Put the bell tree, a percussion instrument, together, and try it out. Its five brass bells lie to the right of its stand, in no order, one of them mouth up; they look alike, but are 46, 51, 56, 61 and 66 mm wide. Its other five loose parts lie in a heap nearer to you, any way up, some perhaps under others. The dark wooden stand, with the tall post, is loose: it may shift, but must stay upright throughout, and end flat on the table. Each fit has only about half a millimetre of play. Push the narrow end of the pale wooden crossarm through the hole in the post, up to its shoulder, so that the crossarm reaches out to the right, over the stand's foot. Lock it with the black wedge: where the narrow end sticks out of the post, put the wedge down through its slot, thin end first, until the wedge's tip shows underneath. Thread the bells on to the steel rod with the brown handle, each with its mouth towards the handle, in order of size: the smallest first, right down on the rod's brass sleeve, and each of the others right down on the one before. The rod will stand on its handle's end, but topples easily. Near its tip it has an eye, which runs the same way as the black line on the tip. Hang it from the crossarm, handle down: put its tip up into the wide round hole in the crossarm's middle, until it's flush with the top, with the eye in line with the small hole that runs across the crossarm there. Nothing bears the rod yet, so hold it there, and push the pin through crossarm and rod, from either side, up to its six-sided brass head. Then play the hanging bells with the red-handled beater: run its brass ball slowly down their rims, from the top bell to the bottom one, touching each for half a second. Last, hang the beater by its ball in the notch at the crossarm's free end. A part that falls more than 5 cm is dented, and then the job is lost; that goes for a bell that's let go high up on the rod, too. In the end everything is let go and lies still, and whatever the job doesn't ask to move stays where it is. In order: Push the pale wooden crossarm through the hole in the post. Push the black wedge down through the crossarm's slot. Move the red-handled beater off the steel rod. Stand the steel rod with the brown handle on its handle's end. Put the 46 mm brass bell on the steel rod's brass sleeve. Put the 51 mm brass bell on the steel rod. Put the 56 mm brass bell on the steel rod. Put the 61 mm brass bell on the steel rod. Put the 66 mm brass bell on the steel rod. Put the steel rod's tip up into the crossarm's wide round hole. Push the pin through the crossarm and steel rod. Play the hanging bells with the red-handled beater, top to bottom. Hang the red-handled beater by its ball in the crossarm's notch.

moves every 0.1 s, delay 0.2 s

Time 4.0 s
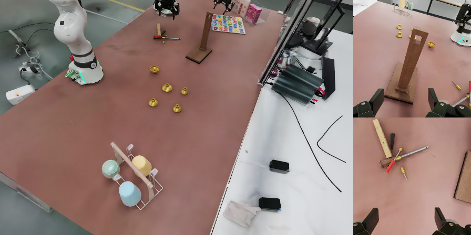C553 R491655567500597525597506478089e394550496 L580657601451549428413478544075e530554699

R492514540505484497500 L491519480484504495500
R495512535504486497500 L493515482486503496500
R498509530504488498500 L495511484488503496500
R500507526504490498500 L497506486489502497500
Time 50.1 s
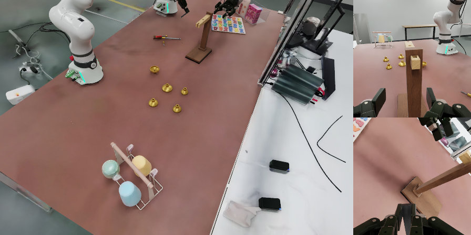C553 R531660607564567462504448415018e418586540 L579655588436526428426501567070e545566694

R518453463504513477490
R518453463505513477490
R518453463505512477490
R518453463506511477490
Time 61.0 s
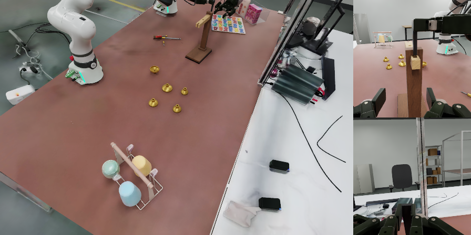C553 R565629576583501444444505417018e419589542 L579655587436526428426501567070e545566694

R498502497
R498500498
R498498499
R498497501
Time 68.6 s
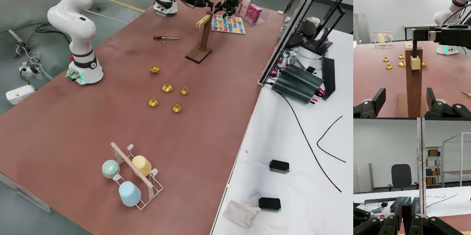C553 R565634576583500444444502417018e419591543 L579655587436526428426501567070e545566694

R502520500497500501490
R502518500497500501490
R502516500
R502514500
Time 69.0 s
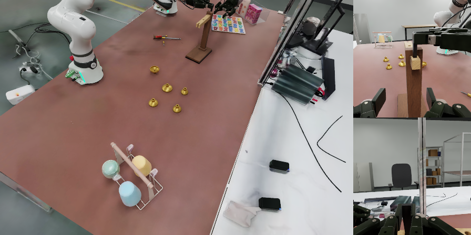C553 R565636576583500444444501417018e419592544 L579655587436526428426501567070e545566694

R502513500
R502513500
R502512499
R502509499
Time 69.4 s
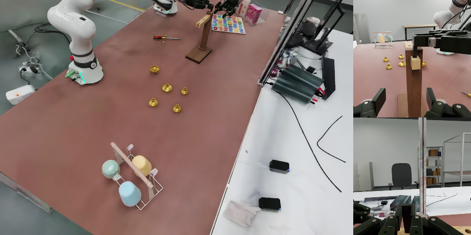C553 R565637576583500445445500417018e419592544 L579655587436526428426501567070e545566694

R502505499
R502505499
R502505499
R502505499
R502505499
R502505499
R502505499
R502505499
R502505499
R502505499
R502505499500501499515 L496502501504499502477
R502505499500501499515 L492504501507497504477
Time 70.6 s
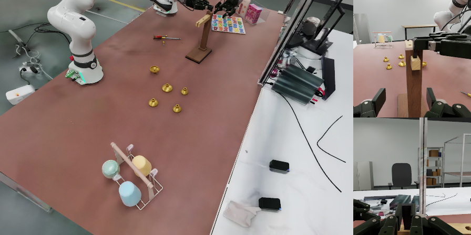C553 R565638576583500445445499417018e420593544 L579655587436526428426501567070e545566694

R502505499500501499515 L484507502513495506478
R502503499500501499509 L476510504519492508500
R500500500500500500500 L500500500500500500500
L500500500500500500500
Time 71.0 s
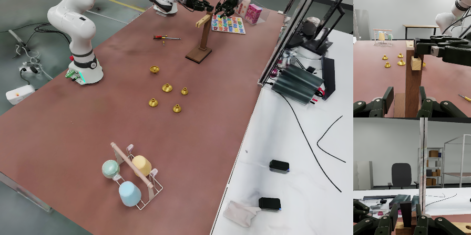C553 R565640576583500445445498417033e420594544 L577656587436527429424489564046e545566693

L505498502
L503501502
hold
hold
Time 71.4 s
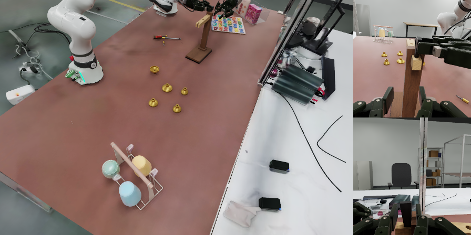C553 R565640576583500445445498417033e420594544 L577656586436528429424489564046e544565693

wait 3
R499498500 L496501501503498502500
R499496501 L492503501506497503500
R491493506 L484506503513494506500
R484490511 L475509504519491508500
R471489518 L469511505522489508500
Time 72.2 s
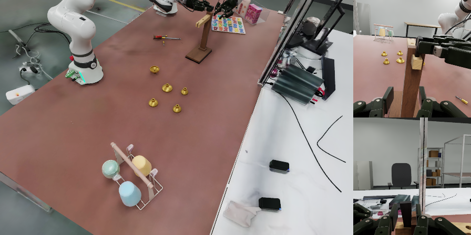C553 R565640576583500445445498417033e420594545 L576657587436528429424484563046e544565693

R460487526 L465509506523489507500
R460487525 L470505507518491505500
R464482508500499508509 L471504508519490505500
R470476489499498515509 L471506510521488506500
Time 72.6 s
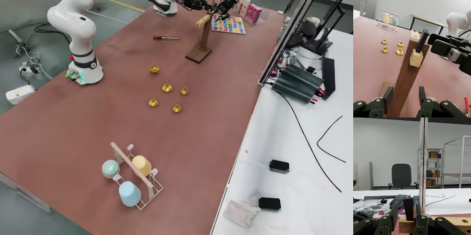C553 R559640582583499445445498417033e418592545 L569660586438536430422465552046e539562692

R477469470499498522508 L468509510523487507500
R480466461499496526500 L465510510524486507500
R481467458500495529500 L464510511524486507500
R480471457501494530500 L464509512524485507500
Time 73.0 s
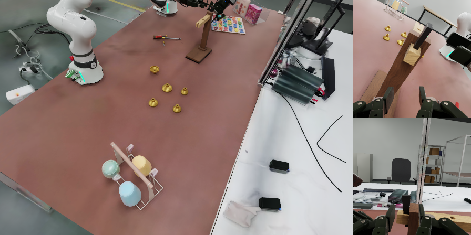C553 R554636579583508445446486417042e414584541 L562663587441544433421449535046e532557693

R479474459501494530500 L465509513524485507500
R478476461501494529500 L466509514524484507500
R479479463500493528500 L466509514523484506500
R480481464501492528500 L467510515523484506500
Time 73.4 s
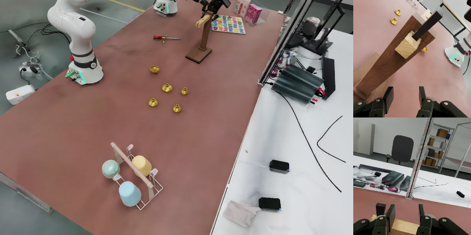C553 R552629567578531446454470416042e412570529 L553666588445554437424436511046e525553694

R480484464501490527500 L467510516523483505500
R481485464502489526500 L468510516523483505500
R481487464503488525500 L468510517522482504500
R481488464504487524500 L468510517522482503500
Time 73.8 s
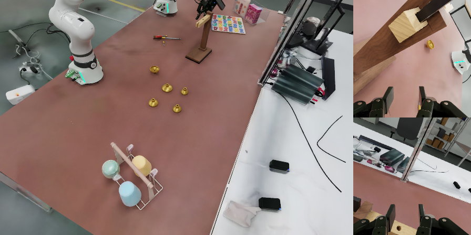C553 R549625555570552450470458414042e410563518 L544669589449562441431429485046e518551695

R480491464505486523500 L469510518522482503500
R480492464505485522500 L469510518522482503500
R480495464506484521500 L470509519521481502500
R480497464507483521500 L471510519521480502500
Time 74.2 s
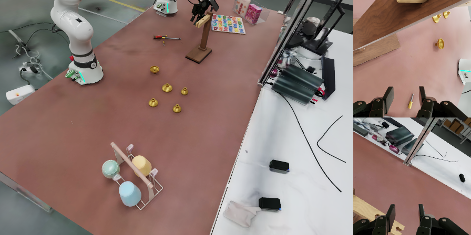C553 R546625544559569458490455411042e408558509 L535672590453571447442430458046e511549696

R480500464508482520500 L472509519520480501500
R481501464509481519500 L472509519520480501500
R481503464509481517500 L473509519519479500500
R481504464510481516500 L474509519518479500500
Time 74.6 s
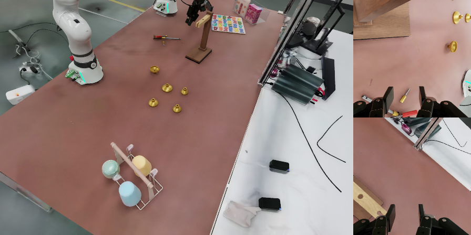C553 R543627532546584471515461409042e406555502 L526676591458578453456438435046e506547697

R481506464511480514500 L475509519518479499500
R482507464511480512500 L475508519517478499500
R482509462512479510500 L476508518517478499500
R482511461513479508500 L476508517516477498500
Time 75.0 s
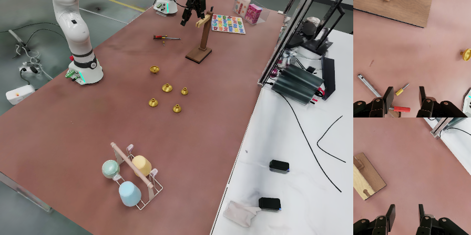C553 R540631520533593486538474411042e405554496 L517679592464585460475450417046e502547698

R483512461514478506500 L477507517515477497500
R483513461514479505500 L478507517515478497500
R486507473511484502500 L486504516510484496500
R486508475511485501500 L488503515509484496500
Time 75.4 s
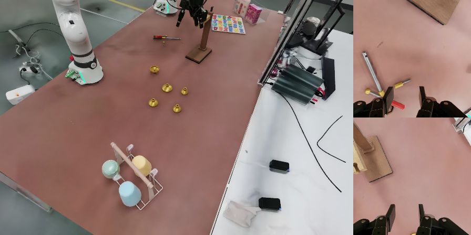C553 R537638508524597505558490419042e405553492 L508683594470590468496465406046e499547698

R486511476512484501500 L488504515509482495500
R487508481511486500500 L490503515508485495500
R487513475511486500500 L487504514508484495500
R488517473511485500500 L486504513508483495500
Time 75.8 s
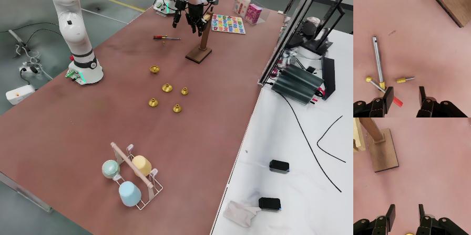C553 R534643499520596518570499428042e406553489 L503685595475593473512476404046e497547697

R490516476510486500500 L489504512507485495500
R492521474510486499500 L488504512507484495500
R493524473511486499500 L487505511507484495500
R493523476510487498500 L488506510506484495500
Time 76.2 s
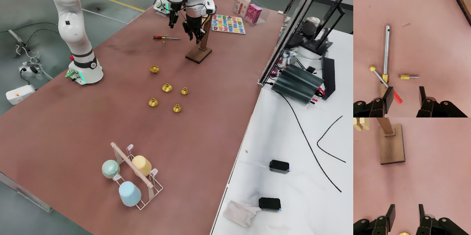C553 R531650491516594530579506439042e408554486 L497686597479595479527484405046e496547697

R494526474510487497500 L487507509506484495500
R494527474510487496500 L485508509506484495500
R494526475510487496500 L485508508506484496500
R495528475510487495500 L484509507505484496500
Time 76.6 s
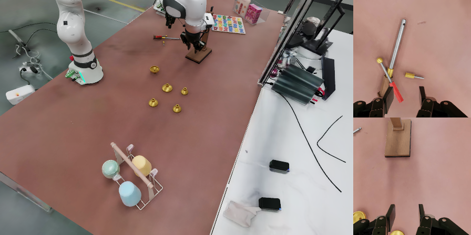C553 R529659483512591541587510451042e413556484 L493687599485598484542491410046e495547697

R496529475510487494500 L483509506505484497500
R497529475511487494500 L482509505506484497500
R499530475511488493500 L481508504506484497500
R501530475511488493500 L480507503506484497500
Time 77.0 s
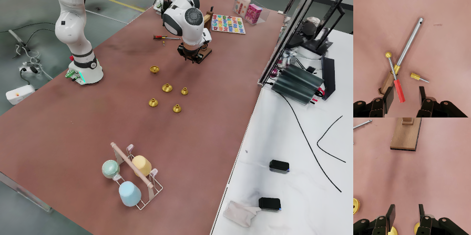C553 R526670474510586550593510464042e419560480 L488690601491599488557496418046e496547695

R503531475511488492500 L480507502506484498500
R505520483508491494500 L485505501505489499500
R506519483508491494500 L489504500504492499500
R506517485508491494500 L493503500503494499500
